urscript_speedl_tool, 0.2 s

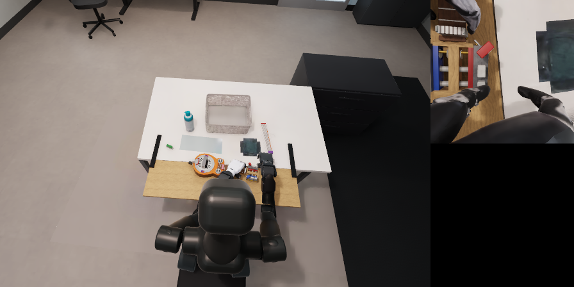R 292 1188 585, -26 95 17, 16 -13 98, 31, tips -16 93 168, -16 147 178, -33 104 137, -39 104 115, -53 104 115. L 196 1225 530, 54 82 -17, 54 -18 82, 53, tips 41 100 150, 42 174 146, 50 116 106, 63 116 91, 86 113 82. Camera 1286, 2 86 52, 100 -2 0

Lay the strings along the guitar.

speedl(in_tool([-0.044, 0.051, 0.001, 0.10, -0.65, -0.16]), a=5) # right
rq_move(110) # right
set_thumb([0.000, 0.000, 0.000]) # right
set_index([0.000, 0.000, 0.000]) # right
set_middle([0.000, 0.000, 0.000]) # right
set_ring([0.000, 0.000, 0.000]) # right
set_little([0.000, 0.000, 0.000]) # right
speedl(in_tool([-0.012, 0.003, -0.003, 0.05, -0.05, 0.01]), a=5) # left
rq_move(8) # left
set_thumb([0.000, 0.000, 0.000]) # left
set_index([0.000, 0.000, 0.000]) # left
set_middle([0.000, 0.000, 0.000]) # left
set_ring([0.000, 0.000, 0.000]) # left
set_little([0.000, 0.000, 0.000]) # left
